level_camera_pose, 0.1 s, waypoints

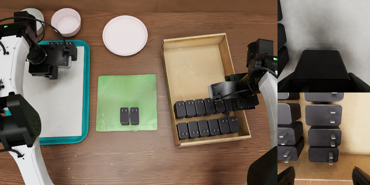R 315 745 203, 0 100 -1, -12 1 99, 67. L -325 805 330, 0 100 1, 4 1 -100, 56. Camera 877, 1 96 28, 100 -1 0
R579686301500600499488501599067 L419701332500600501504501400056

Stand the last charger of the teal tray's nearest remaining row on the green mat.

L439691317499600501504501400040
